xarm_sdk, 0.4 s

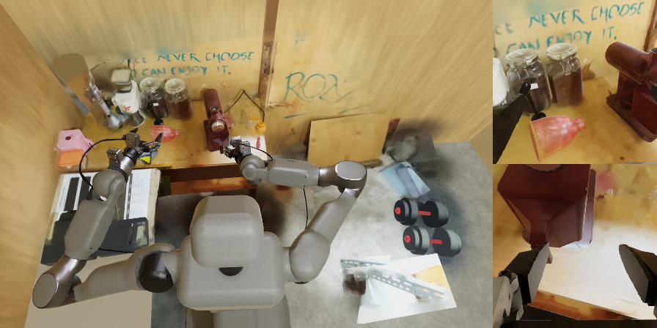R 590 3 124, 74 24 -63, 31 -95 -1, 64. L 544 332 313, 93 -25 -28, -26 -97 0, 100. Camera -155 -30 1235, 50 -2 -87, -3 -100 1
right.set_servo_cartesian([590.0, 2.6, 123.6, -179.0, -51.2, 17.0])
right.set_gripper_position(546)
left.set_servo_cartesian([544.2, 332.2, 313.4, -179.3, -73.9, -15.7])
left.set_gripper_position(850)

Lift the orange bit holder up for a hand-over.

right.set_servo_cartesian([609.8, -56.7, 122.3, -179.3, -51.8, 23.6])
right.set_gripper_position(558)
